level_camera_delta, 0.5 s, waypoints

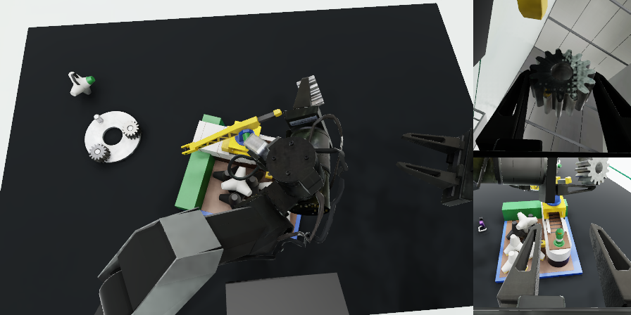R 256 407 139, -92 11 37, 37 -2 93, 39. L 121 424 244, 12 16 98, -43 -88 19, 50. Camera 677, 0 95 30, 100 0 0

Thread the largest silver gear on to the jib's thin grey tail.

R500500500500500500501 L481520500501499499458
